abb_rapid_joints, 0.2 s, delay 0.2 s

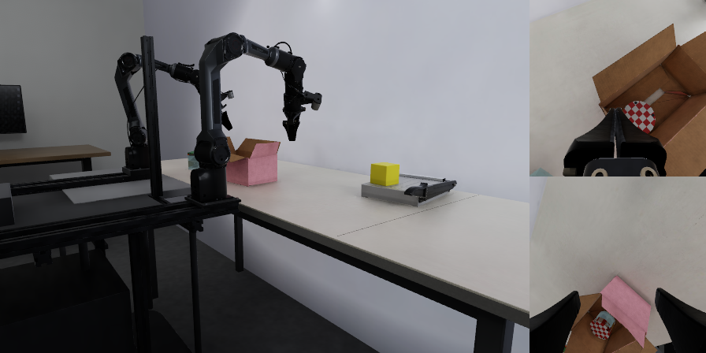R joints 5 94 -77 17 62 44, 360 -221 198, 29 27 -92, -67 -63 -40, 90. L joints -27 79 -57 -3 38 6, 307 120 203, 46 -29 -84, -53 -85 0, 0. Camera -471 -1174 271, 58 79 -18, 80 -60 -1
T_ROB_R: MoveAbsJ [5.3,94.0,-77.4,16.8,62.0,44.2], vmax, fine, tool0;
T_ROB_R: g_MoveTo 90.4;
T_ROB_L: MoveAbsJ [-27.3,78.9,-56.6,-3.4,38.5,5.7], vmax, fine, tool0;
T_ROB_L: g_MoveTo 0.0;

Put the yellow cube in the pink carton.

T_ROB_R: MoveAbsJ [-2.6,97.4,-80.6,14.5,62.4,29.7], vmax, fine, tool0;
T_ROB_R: g_MoveTo 91.0;
